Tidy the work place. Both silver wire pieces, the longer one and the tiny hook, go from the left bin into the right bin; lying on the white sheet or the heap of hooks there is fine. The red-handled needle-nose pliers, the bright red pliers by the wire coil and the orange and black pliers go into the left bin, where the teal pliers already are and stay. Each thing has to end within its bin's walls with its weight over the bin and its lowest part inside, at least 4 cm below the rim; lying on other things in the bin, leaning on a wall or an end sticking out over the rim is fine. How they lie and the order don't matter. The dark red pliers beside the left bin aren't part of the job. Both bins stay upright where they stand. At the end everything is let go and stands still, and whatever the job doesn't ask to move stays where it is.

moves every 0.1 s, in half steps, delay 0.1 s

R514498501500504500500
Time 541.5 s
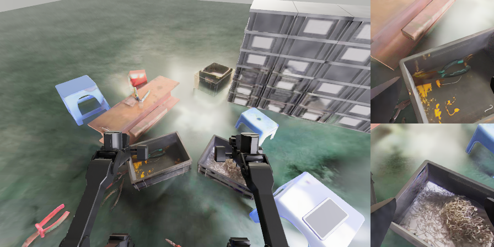C546 R553648353502564577600499499086 L438651357500565576600501500087

R554494497500518500500
R601486490503534500500
R636482476503546500500
R657480461503552500500
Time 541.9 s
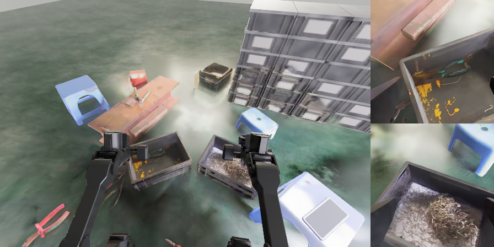C546 R567647352514564575599498483086 L438651357500565576600501500086

R657478444503554500500
R640480436503550500500
R609486438503540500500
R565490458503524500500
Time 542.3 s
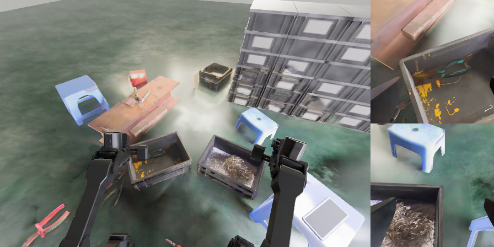C546 R597643341540563566586498449086 L438651357500565576600501500086

R526496482501510498500
R504496498
hold
hold
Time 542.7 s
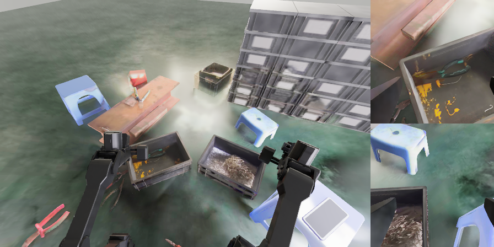C546 R603643337545562564582498443086 L438651357500565576600501500086

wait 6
L500504503498502503500
L505516511491508509500
L510528524484516515500
L515544533476526522500
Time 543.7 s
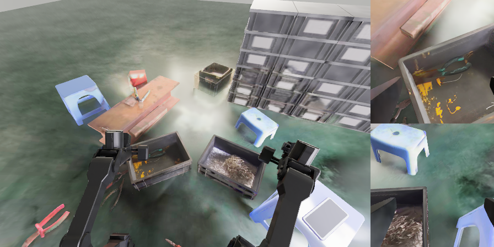C546 R603642337545562564582498443086 L438653358500568573600504496086

L521560540468534526500
L527574544463542530500
L529584546459548532500
L531594542458552531500
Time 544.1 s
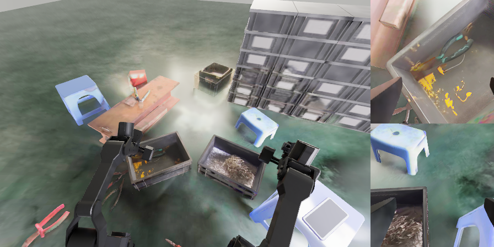C546 R603642337545562564582498443086 L443666366502583555593518469086

L533602536457556528500
L530604530460556525500
L529606521460556521500
L529598514461554516500
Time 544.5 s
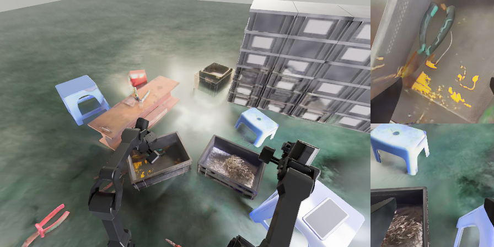C546 R603642337545562564582498443086 L449687372503596527570518431086

L524588508466548512500
L519574504473540510500
L514556501479530505500
L510532500488518503500
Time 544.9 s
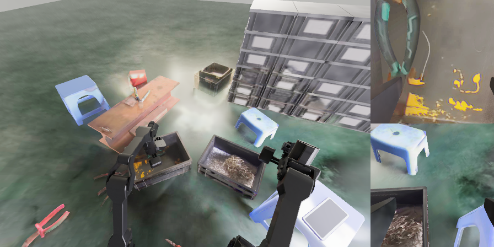C546 R603642337545562564582498443086 L454704373500600504544503410086

L503512500496508502500
hold
hold
hold
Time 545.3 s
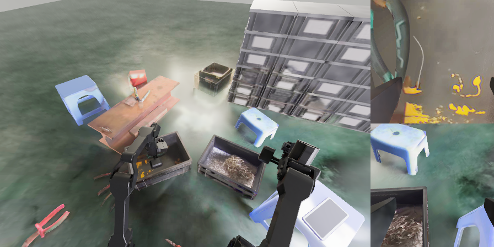C546 R603642337545562564582498443086 L455707372500600500539500408086

hold
L500516503
L500556503
L500588497
L499578494
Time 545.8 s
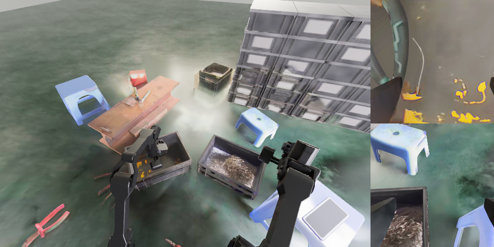C546 R603642337545562564582498443086 L455713373500600501539500408086

L498536496
L501508498
hold
hold
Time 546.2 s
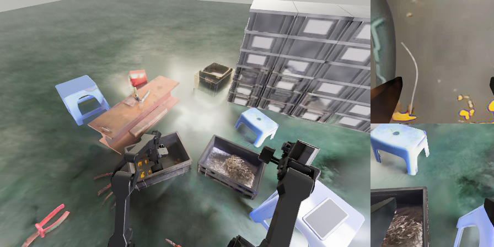C546 R603642337545562564582498443086 L455720372500600501538501408086

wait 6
L500500500500500500495
L500502500498500499495
L500500500500500500492
L500496503503500500492
L499498502500500500492
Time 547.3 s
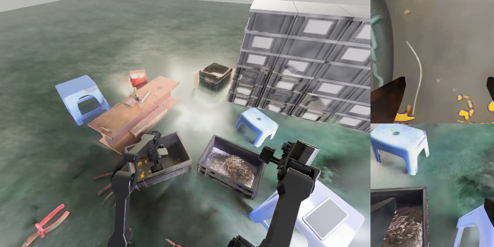C546 R603642337545562564582498443086 L454721372500600500539500408074

L500500503500500500492
L502500501500500500492
L500500500501500498492
L502498501501500498492
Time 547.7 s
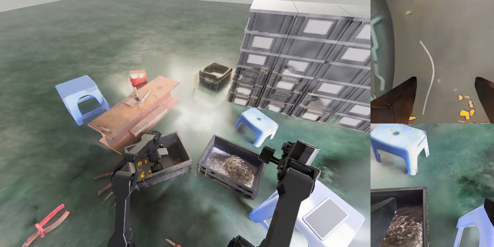C546 R603642337545562564582498443086 L454721372500600500539500408057

L500500500500500500492
L500500500500500500492
L498500499500500500492
L498500499500500500492
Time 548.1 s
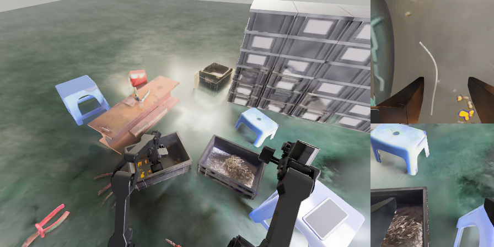C546 R603642337545562564582498443086 L455721372501600500539500408040

L500500500500500500492
L502500501500500500495
L500500500500500500492
L500498500500500500492
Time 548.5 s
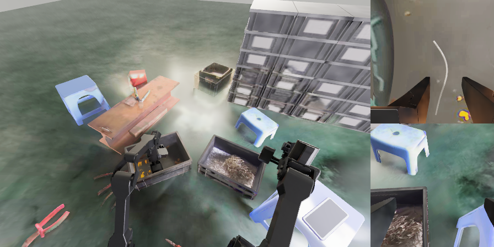C546 R603642337545562564582498443086 L455721372501600500539500408028

L500500500500500500493
hold
hold
hold
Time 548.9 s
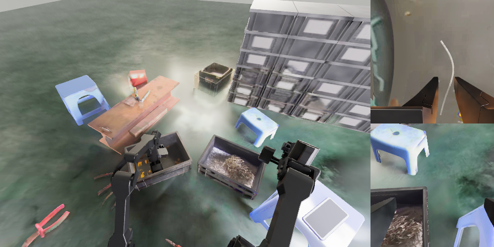C546 R603642337545562564582498443086 L455721372501600500539500408017

hold
hold
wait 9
L500500500500500500495
L498500499500498500495
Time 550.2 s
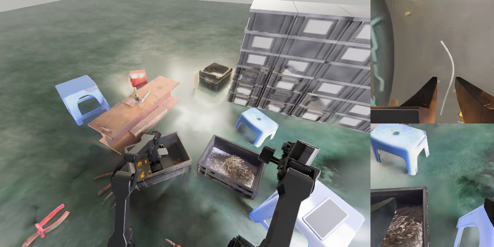C546 R603642337545562564582498443086 L455721372501600500539500408016

L500500500500500500495
L500500500500500500495
L498500499500500500495
L500500500500500500495
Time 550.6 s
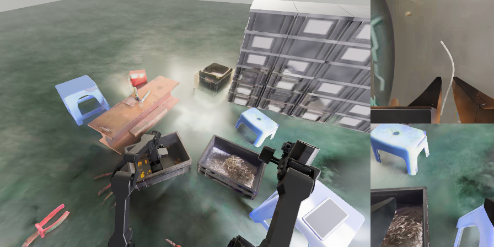C546 R603642337545562564582498443086 L455720372501600501539500408010

L500502497497500500495
L500500500500500500495
L499500502500500500508
hold
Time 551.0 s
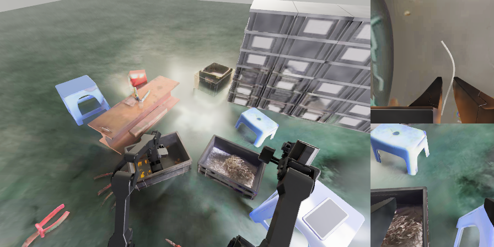C546 R603642337545562564582498443086 L455721372501600500539500408009

hold
hold
hold
L505488506503496500500
L522456524511490498500
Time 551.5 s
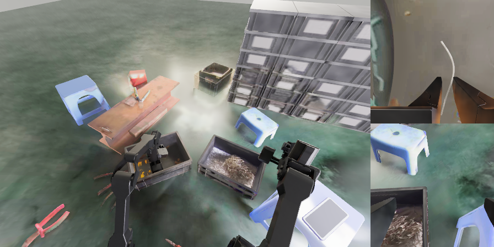C546 R603642337545562564582498443086 L455720372501600500539500408010

L543412539518482496500
L563376543525476493500
L570352536528470488500
L570348523528470486500
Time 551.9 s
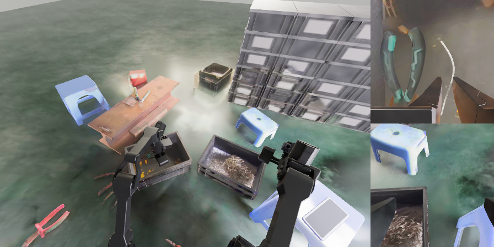C546 R603642337545562564582498443086 L462706379502599511548509413010

L566356508525472483500
L552384496519478484500
L530428492513486489500
L510470497505494496500
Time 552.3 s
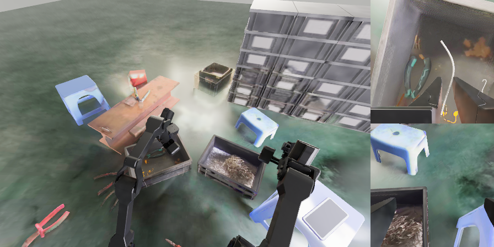C546 R603642337545562564582498443086 L476677382508595530566518427010

L500496500
hold
hold
hold
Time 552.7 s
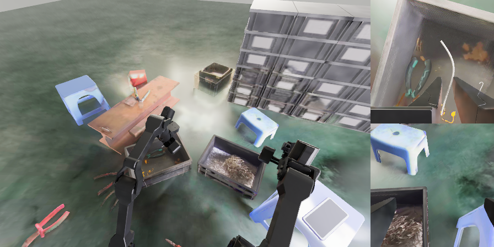C546 R603642337545562564582498443086 L476675382508595531567518428010

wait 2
L515502503501500498500
L559506514508498493500
L614510524516496485500
L667514522520494475500
L701514510521492468500
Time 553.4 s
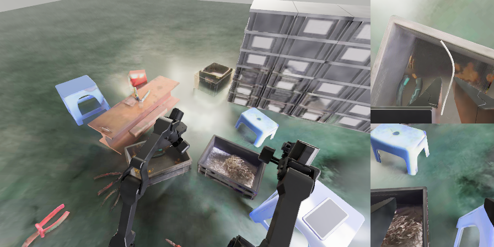C546 R603642337545562564582498443086 L491677385513592538570519431010

L719512488520492463500
L717508467518494459500
L696506455512496459500
L654504451506498468500
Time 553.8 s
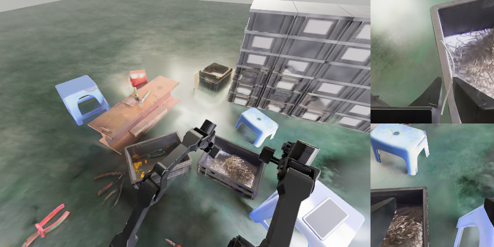C546 R603642337545562564582498443086 L534680381532580551577509437010

L594500467504500478500
L537498487501500491500
L506498499
hold
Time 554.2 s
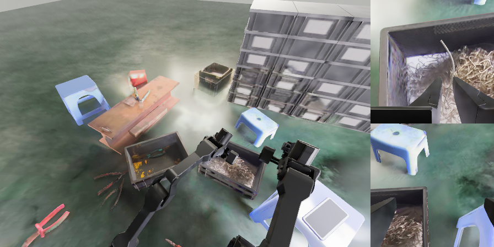C546 R603642337545562564582498443086 L550681376541574553578502437010

hold
hold
L513540499491496499500
L537634490475484497500
L549710476465474497500
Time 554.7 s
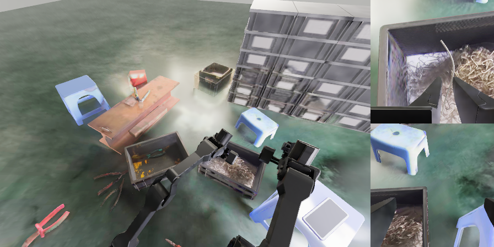C546 R603642337545562564582498443086 L551682376541574553579501438010

L537692470468478499500
L515594483484490501500
L504514498
L500494503
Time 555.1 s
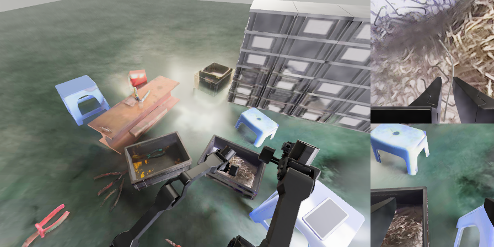C546 R603642337545562564582498443086 L557716371534584543587490451010

hold
hold
hold
L500498500500500500534
L501496498500500500534
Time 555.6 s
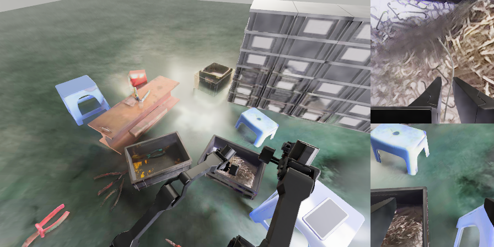C546 R603642337545562564582498443086 L557715371534583543587490451010

L500486497500500500522
L497482498
L494474498
L496470495
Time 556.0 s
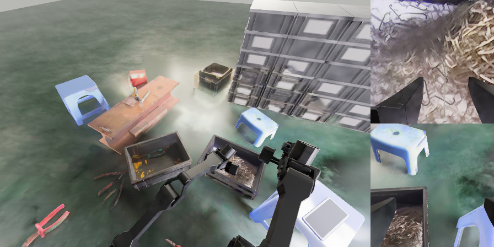C546 R603642337545562564582498443086 L556713371534584543587490451044

L498480496
L499492502
L500500500
hold
